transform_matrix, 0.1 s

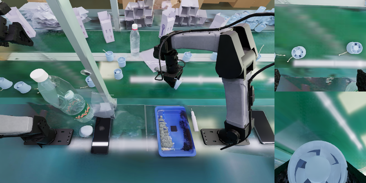R 284 -215 45, -26 -33 -91, 78 -63 0, 50. L 276 441 306, 44 -2 -90, 0 -100 2, 94. Camera -84 3 556, 52 0 -85, 0 -100 0
right matrix: 0.569 0.780 -0.259 0.284 0.709 -0.625 -0.326 -0.215 -0.416 0.001 -0.909 0.045; gripper: 0.050
left matrix: 0.897 0.001 0.441 0.276 0.010 -1.000 -0.017 0.441 0.441 0.020 -0.897 0.306; gripper: 0.094

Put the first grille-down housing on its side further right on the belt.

right matrix: 0.517 0.778 -0.356 0.263 0.672 -0.627 -0.394 -0.237 -0.530 -0.036 -0.847 0.054; gripper: 0.007
